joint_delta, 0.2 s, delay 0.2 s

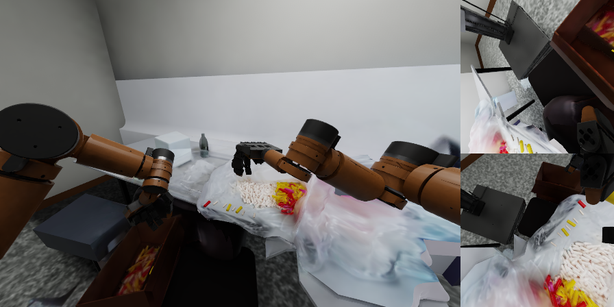R joints -7 76 38 -86 2 82 64, 684 -38 238, -6 32 -95, -91 38 18, 28, tips -91 -77 146, -108 -126 143, -62 -117 142, -37 -90 43, -19 -109 34. L joints -48 88 -121 86 -115 -79 46, 637 321 9, -8 -62 -78, -13 78 -61, 61, tips -96 72 151, -109 134 156, -86 152 152, -37 90 42, -19 109 34. Torso joints 316. Base. Camera 84 -3 570, 93 2 -38, 2 -100 0

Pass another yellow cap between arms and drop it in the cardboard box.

R500500500500500500500498t500500500i500500500m500500500r500500500l500500500 L512437352379483642409499t500501499i499501500m500501500r500500500l500500500 B500500498
